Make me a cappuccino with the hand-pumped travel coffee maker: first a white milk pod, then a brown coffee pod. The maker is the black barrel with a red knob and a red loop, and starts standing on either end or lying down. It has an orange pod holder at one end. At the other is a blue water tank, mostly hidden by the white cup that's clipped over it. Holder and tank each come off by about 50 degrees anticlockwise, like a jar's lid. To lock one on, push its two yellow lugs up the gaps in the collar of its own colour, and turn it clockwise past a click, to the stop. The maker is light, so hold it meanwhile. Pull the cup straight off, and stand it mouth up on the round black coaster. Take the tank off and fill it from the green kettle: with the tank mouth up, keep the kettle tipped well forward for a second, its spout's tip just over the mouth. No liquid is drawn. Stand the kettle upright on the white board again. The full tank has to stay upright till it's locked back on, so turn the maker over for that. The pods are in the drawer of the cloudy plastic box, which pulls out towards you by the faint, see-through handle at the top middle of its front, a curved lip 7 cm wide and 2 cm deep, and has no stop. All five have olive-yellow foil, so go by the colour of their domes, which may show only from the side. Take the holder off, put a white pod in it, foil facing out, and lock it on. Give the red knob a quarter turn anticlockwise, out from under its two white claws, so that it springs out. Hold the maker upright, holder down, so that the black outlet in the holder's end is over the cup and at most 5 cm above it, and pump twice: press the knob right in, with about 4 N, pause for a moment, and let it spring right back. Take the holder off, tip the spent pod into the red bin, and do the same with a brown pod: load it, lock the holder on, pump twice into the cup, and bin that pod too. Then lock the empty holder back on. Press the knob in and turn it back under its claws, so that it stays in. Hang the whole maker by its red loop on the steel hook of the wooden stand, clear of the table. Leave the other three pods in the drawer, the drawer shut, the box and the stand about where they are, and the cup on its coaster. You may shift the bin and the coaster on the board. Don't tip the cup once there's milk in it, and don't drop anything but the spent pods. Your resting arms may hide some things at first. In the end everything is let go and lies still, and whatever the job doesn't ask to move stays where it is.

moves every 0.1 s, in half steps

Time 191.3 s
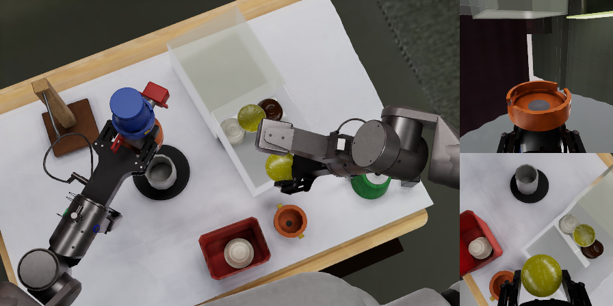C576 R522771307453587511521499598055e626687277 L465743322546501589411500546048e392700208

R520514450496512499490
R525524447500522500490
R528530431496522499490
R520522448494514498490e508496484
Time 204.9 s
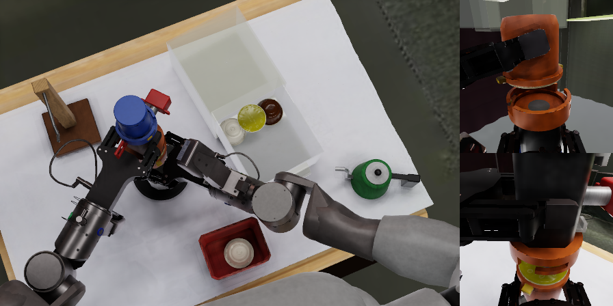C576 R462780319415529543545500589052e588733263 L465751322546501589411500546048e394701213

R488484504 Le499494510
R490486503
R492488504
R493488502
R493488502
R493488502
R493488502
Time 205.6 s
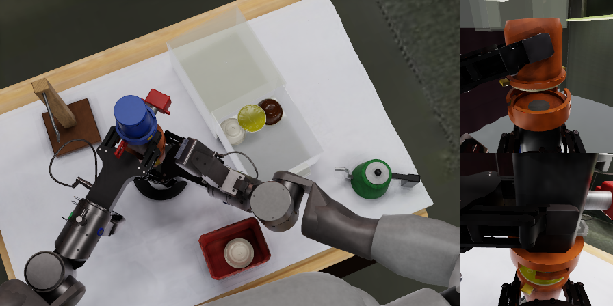C576 R461779320415529543545500589052e588733263 L465751322546501589411500546048e393700214

R493488502
R495492502
R497496501
hold
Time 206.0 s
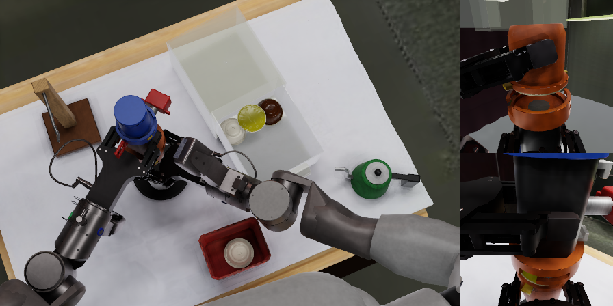C576 R460779320415528543545500589052e588733264 L465751322546501589411500546048e393700214

hold
R499492502494500494490
R502486501488500487490
R501474503494500492490
R499474502
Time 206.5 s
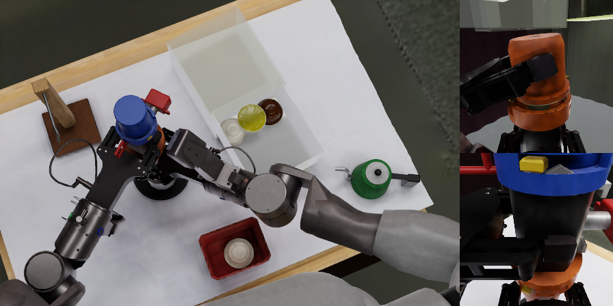C576 R460776320416536542545502589052e589732265 L465751322546501589411500546048e393700214

R502486501
R504492499
R501492503506500508490
R497490503512500515490
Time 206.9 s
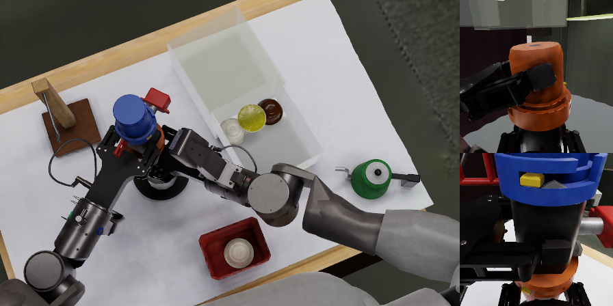C576 R461774320416533543546502589052e590732265 L464750322546500589411500546048e393700214

R498496499507500509490
R501504498
R501504498
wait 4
R501496498
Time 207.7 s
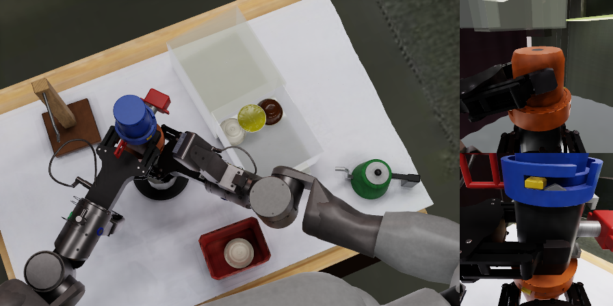C576 R460773320414528544546500589052e589732264 L464751322546501589411500546048e393700214

R500490500
R500490500
R498494499500484500490 L502498501501516498490
R499496497500466500490 L503498499501534498490
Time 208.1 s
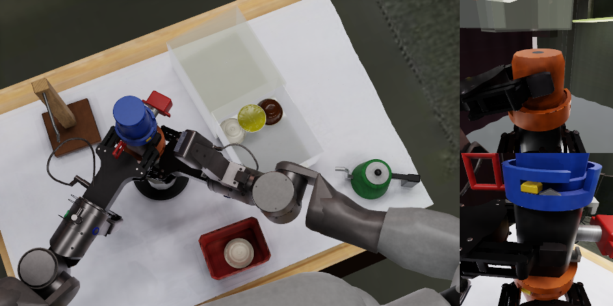C576 R460773319413529540542501591052e590732265 L465752321550501587413501550048e393700214

R497490501502460501490 L504494501504540501490
R499494504502460501490 L506496502503540503490
R499496504502460501490 L504498501501540503490
R498494506504462501490 L504498501502540501490
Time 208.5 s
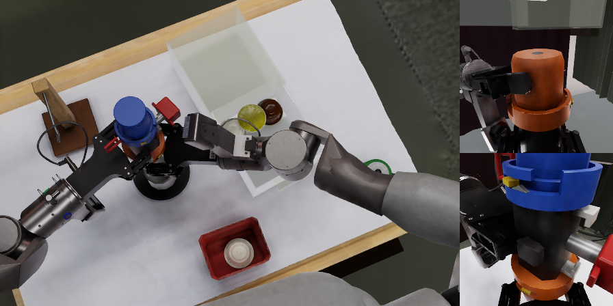C576 R460772318404528508509502600052e591727276 L466751320576500565435501576048e394698221

R499494510504478501490 L501498504502522501490
R498494512 L499500508
R499496504500500500517
R499496502500500500517
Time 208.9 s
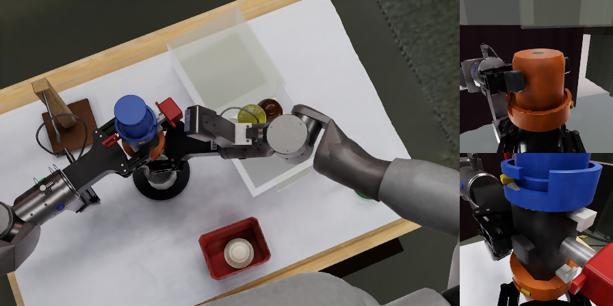C576 R460772319404528502503501600060e589726279 L466751321580500560440501580048e395699224

R499496502500500500513
R499496502
R499496502
R499496502
R499496502
R497496501
R498496499
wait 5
R528490499
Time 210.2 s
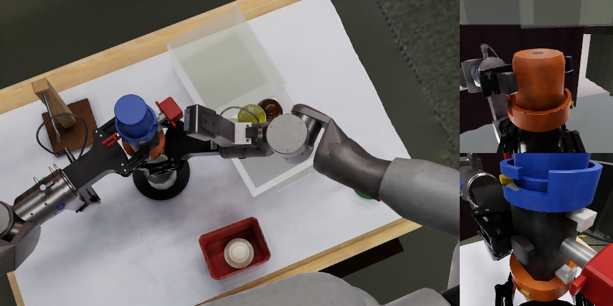C576 R461771319404528502503501600067e591725279 L466751321580500560440501580048e396699224

R558482499
R571484503
R563494507501494498487 L499496502
R554496510500488500487 L500496500
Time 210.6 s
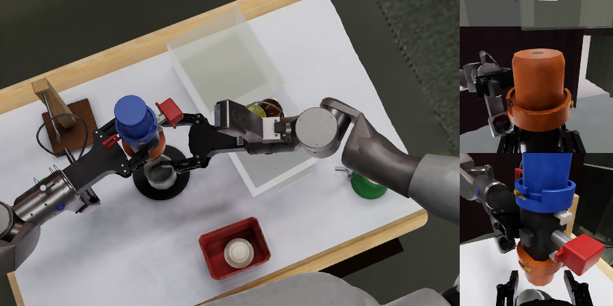C576 R472766318403526498498500600060e599721279 L466751321580500560440501580048e396699224

R547500518500488500477
R545500524501490498483 L500496500
R542498525501488498476 L502496501
R542498525500488500483 L502496501
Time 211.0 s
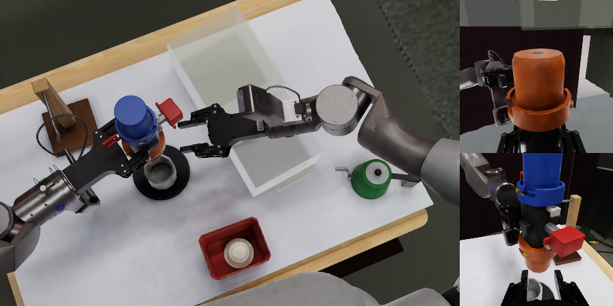C576 R479764321404525488488501599032e601718281 L466751321580500560440501580048e396699224

R536500523500488500476 L506518494502510501490
R531502519501488498483 L511534487502518501490
R524502517500492500490 L510538489500516500490
R518502515500492500494 L508530494500514500490
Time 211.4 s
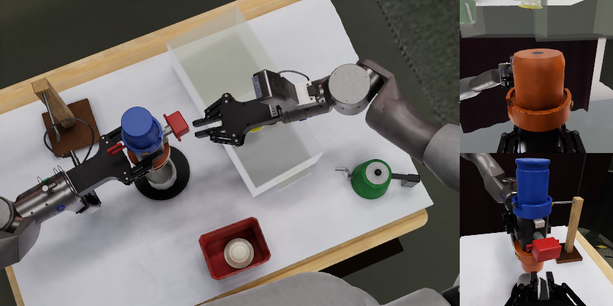C576 R485763324405524480479500598011e600716284 L468757318586500551449500586048e399703228

R514504509500492500500 L508524496501512498490
R509502510500494500500 L505518498501508498490
R509506505499494497500 L503516497500506500490
R509506505 L503512499502506501490
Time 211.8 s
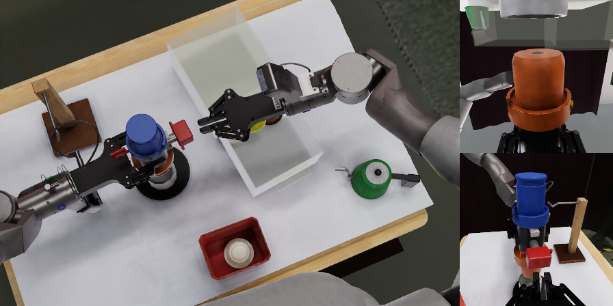C576 R486763324406523475474500597006e598716286 L469761316589500545455500589048e403706231

R507504505500496500500 L504510499
R507506505 L504510499501504498490
R506506506498498499500 L503508497
R506504502497482501500 L501504503
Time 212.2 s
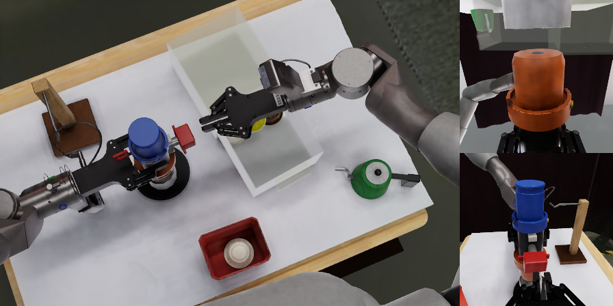C576 R487762325407522472472500596006e597716287 L470763316591500542458500591048e406708232

R506502502499466502500
R500502511502482501500 L501496503
R497502514 L501496503
R503508503 L501496503
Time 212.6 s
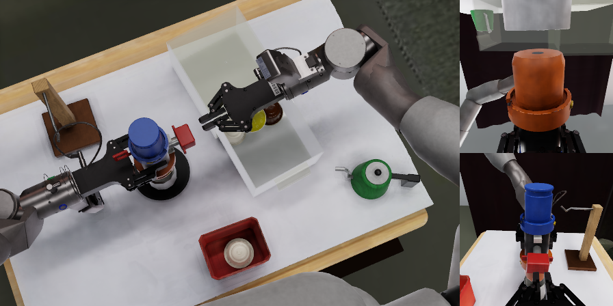C576 R487762325411521459458499591006e589717292 L470764316591500542458500591048e406708232

R504508501 L501496503
R504508501 L501496503
R504508501 L501496503
R504508501
R504508501
R504506501
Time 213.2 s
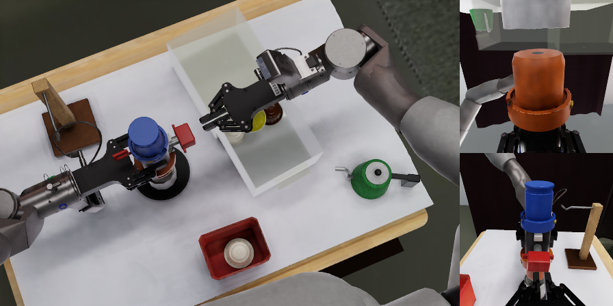C576 R487762325411521459458499591006e589717292 L470763316591500543457500591048e406708233

R502504501
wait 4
R476508485498498499500
R450514472
R447512471
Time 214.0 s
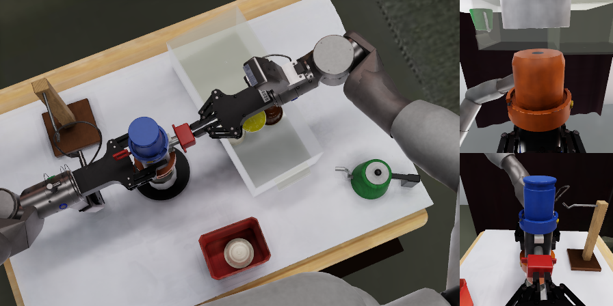C576 R482765322411522459458500591006e587718292 L470763316591500543457500591048e406708233

R463504479
R471500481e492494510
R481496487e496492511
R493496491
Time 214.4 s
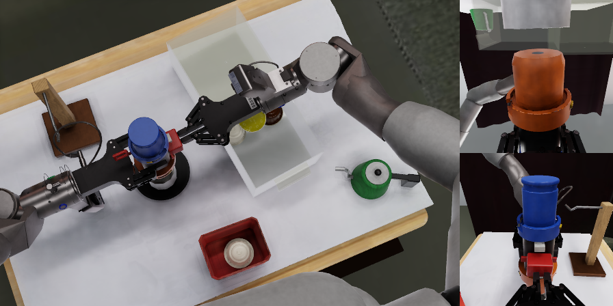C576 R477766320411522459458501591005e585718293 L470763316591500542458500591048e406708233

R496496494
R498496495
R498496495
R495496496
R523496508
R550496522
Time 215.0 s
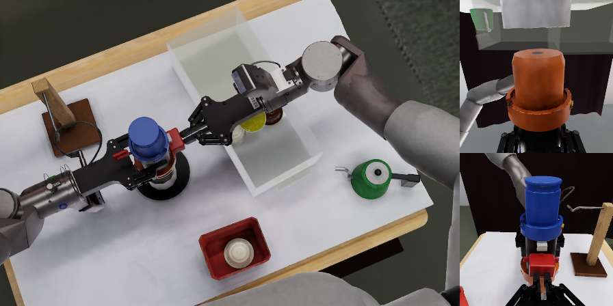C576 R480765320412521458457501590005e586718293 L470763316591499542458500591048e406708233

R546498525
R520498515 L496502499
R503496503 L496502499
R499496502
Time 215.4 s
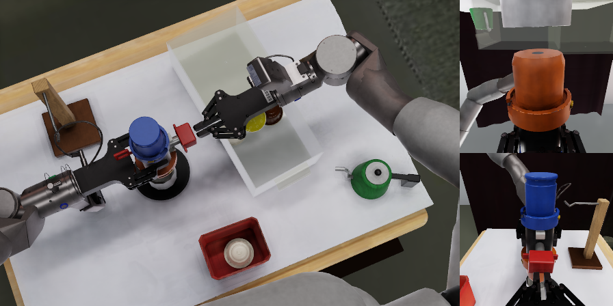C576 R484766323412522459458501591005e587717293 L470763316591499542458500591048e406708233

R499496502
R479496493
R462496482
R459496477e488494511
R465494479e489492513
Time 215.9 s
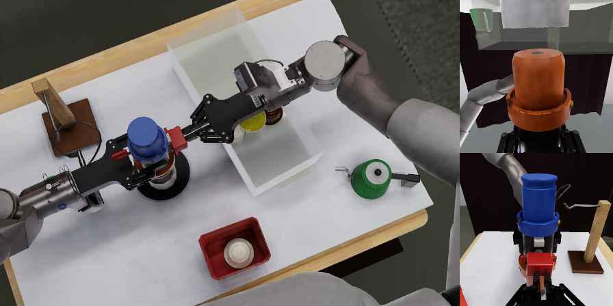C576 R479766321411522460459501591005e586717294 L469763316591500543457500591048e406708232

R482494485
R493494491
R495496496
R495496496
R495496496
R497496497
R511494504
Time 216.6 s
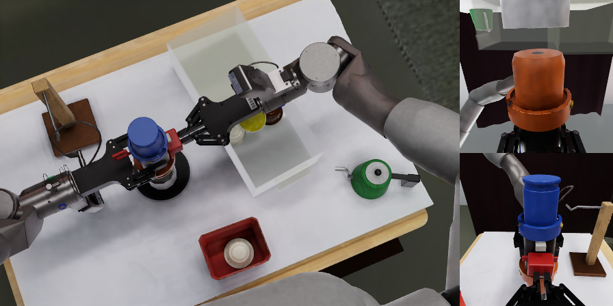C576 R477766320411522459458500591005e586716294 L470763316591500543457500591048e406708232

R524494510
R527496514
R523496514
R518496510
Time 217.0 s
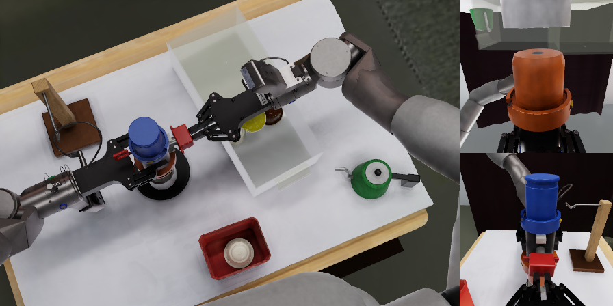C576 R483765322412522458458501591005e587715295 L470763316591499542458500591048e406708233

R514496509
R512496508e504484512
R512496508e505482515
R514498509
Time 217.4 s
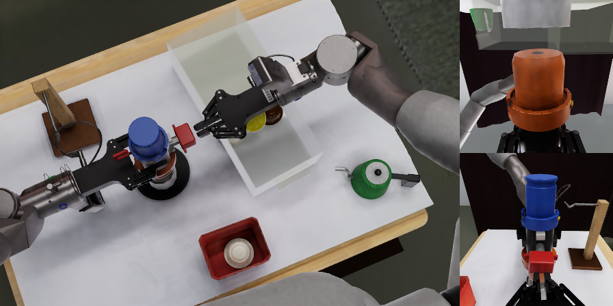C576 R485765323412521458458501591005e588713296 L470763316591499542458500591048e406708233

R514494509
R509494505
R503496503
R499496502
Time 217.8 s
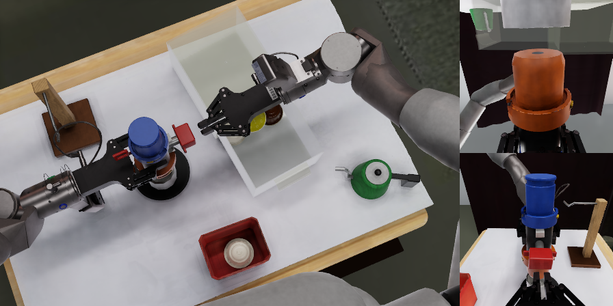C576 R486765324412522459458501591005e589712296 L470763316591499542458500591048e405708232

R499496502
R500496500
R500496500
R500496500
R500496500
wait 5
L492474510500488500490
L485450520500476500490
R491502497501510498513 L481434519502472501490
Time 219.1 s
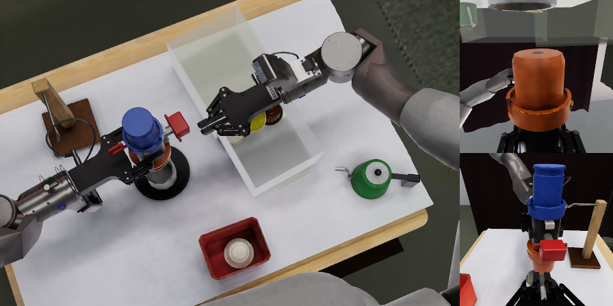C576 R486764324412522459458500591005e589712296 L468759319586500551449500586048e401704229

R484504492501520498513 L486438516502474501490
R493508485499512497508 L494458506501486498490
R491510482499514496515 L500480500
R484510486499522496514 L502496501
